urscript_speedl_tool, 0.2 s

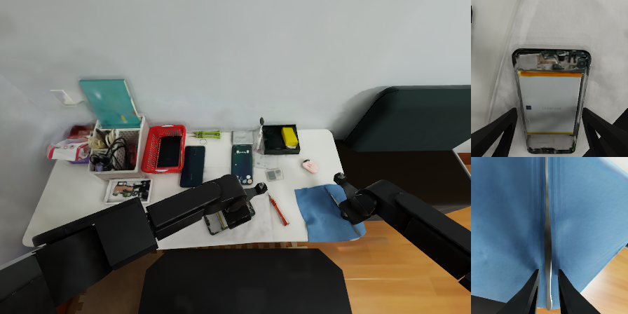R 346 653 175, 0 100 0, 90 0 43, 20. L -10 644 184, 0 100 0, 42 0 -91, 72. Base. Camera 669, 0 86 50, 100 0 0

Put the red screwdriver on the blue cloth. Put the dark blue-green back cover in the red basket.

speedl(in_tool([0.003, -0.010, -0.012, 0.01, -0.01, -0.02]), a=5) # right
rq_move(201) # right
speedl(in_tool([-0.007, 0.001, -0.003, -0.01, -0.04, -0.04]), a=5) # left
rq_move(71) # left
set_base([0.000, 0.000, 0.00])
